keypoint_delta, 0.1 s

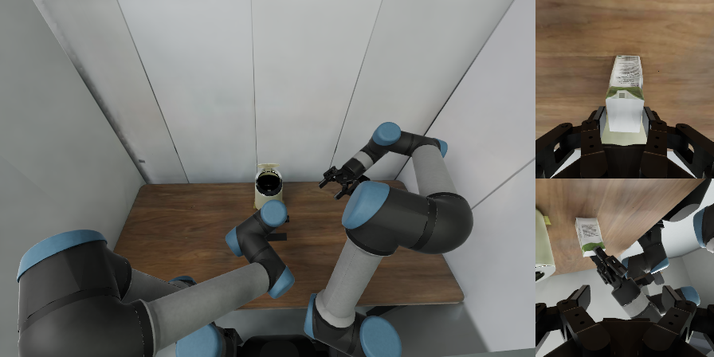R 239 690 531, -75 38 -53, 46 -28 -84, 80. L 19 813 470, -2 91 42, -100 0 -5, 42. Camera 926, 1 76 65, 100 -1 0

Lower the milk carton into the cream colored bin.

R500500500498501504502499496 L501498500502499501493500501
